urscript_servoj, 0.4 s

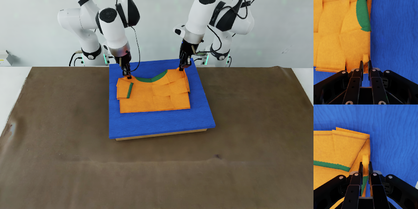R joints 2 -27 33 -150 28 129 103, 321 -149 116, -1 13 -99, -100 -6 0, 12. L joints -34 -28 -12 -148 -13 130 51, 311 114 164, 6 -16 -98, -99 -10 -5, 12. Camera 1036 -40 884, -57 3 -82, 2 100 2
servoj([0.0350, -0.4642, 0.5688, -2.6175, 0.4805, 2.2441, 1.8024]) # right
rq_move(221) # right
servoj([-0.6012, -0.4865, -0.2014, -2.5765, -0.2202, 2.2618, 0.8825]) # left
rq_move(221) # left

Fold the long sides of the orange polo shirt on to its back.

servoj([0.0493, -0.4206, 0.5802, -2.5937, 0.4990, 2.2607, 1.7746]) # right
rq_move(254) # right
servoj([-0.6070, -0.4604, -0.1893, -2.6203, -0.2445, 2.2877, 0.8932]) # left
rq_move(255) # left
